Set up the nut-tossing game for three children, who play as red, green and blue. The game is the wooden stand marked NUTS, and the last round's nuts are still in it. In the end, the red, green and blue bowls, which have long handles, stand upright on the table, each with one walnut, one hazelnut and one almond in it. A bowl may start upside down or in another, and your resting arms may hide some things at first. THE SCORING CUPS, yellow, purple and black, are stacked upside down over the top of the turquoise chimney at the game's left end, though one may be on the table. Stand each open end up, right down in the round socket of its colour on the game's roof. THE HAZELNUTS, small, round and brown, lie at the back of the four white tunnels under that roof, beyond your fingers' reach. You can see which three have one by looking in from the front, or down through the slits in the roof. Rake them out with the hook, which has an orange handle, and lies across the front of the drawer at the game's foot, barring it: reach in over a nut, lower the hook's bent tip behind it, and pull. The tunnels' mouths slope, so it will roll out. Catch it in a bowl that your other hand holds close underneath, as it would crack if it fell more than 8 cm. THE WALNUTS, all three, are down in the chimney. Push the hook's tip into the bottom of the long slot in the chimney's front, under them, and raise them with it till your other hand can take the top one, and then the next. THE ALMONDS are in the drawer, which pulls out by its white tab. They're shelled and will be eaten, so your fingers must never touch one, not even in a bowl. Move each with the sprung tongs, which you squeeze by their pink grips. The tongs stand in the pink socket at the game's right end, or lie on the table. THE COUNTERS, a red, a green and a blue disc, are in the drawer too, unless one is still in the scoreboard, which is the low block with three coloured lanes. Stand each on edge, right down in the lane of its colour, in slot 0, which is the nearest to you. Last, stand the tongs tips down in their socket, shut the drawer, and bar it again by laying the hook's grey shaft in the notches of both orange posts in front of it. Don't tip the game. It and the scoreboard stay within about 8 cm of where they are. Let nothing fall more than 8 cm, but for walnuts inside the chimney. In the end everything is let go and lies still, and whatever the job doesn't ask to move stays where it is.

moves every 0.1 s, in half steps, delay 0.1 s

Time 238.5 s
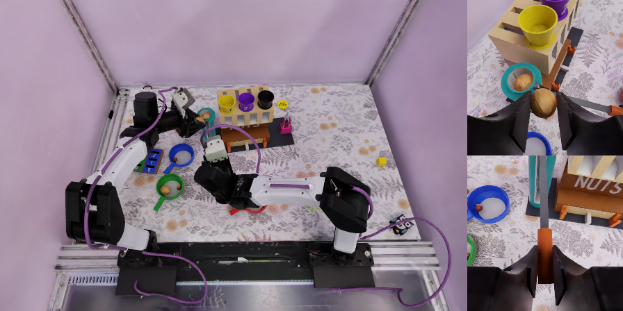C560 R483705362478535591596489527018 L471687391581530551552505415030

L461602468482518527490
L460610481480520528490
L459614492478520528490
L470582495482516521490
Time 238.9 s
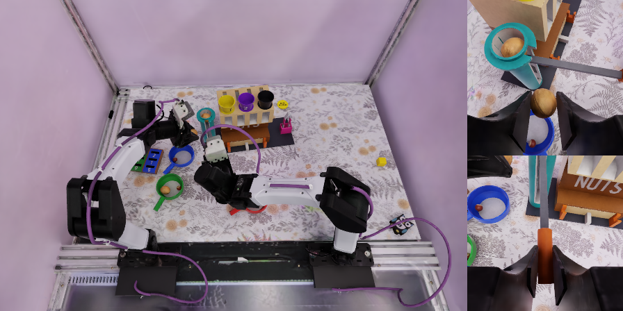C560 R483705362478535591596489527018 L464703387578547542545505411030

L472562503488516519490
L470546513494516518490
L466552521493516520490
L465556517490512519490
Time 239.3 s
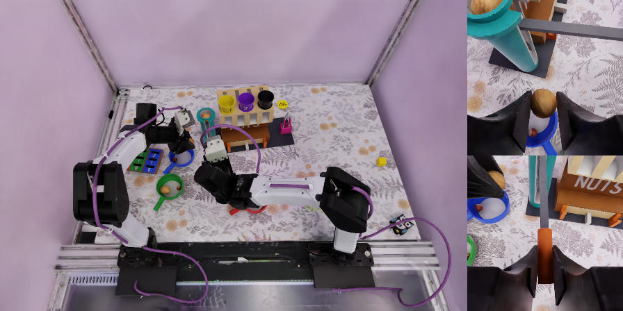C560 R483705362478535591596489527018 L461711387576554535539504408030

L471552509488512519490
L477540506489510515490
L480530509491508513490
L482528509490506511490
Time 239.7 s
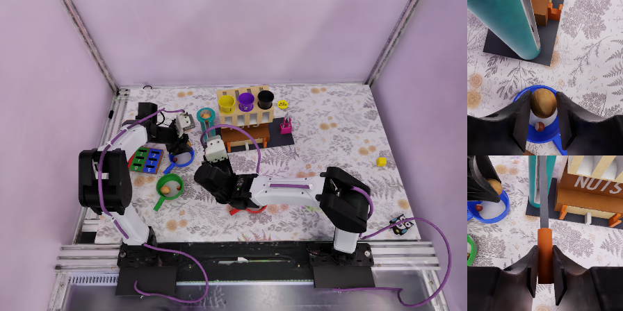C560 R483705362478535591596489527018 L457719389573562528534504406030

L483524506492504510490
L485522506492504508490
L485522506492502508490
L485522508492502508490
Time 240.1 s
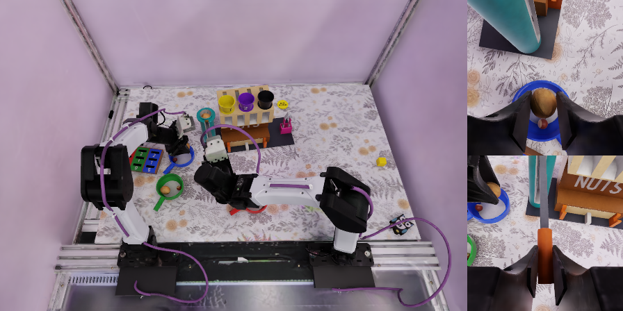C560 R483705362478535591596489527018 L456722389571565526531503405030

L485520508491502506490
L489512507493502504490
L491508506493500504490
L493504504492500502490
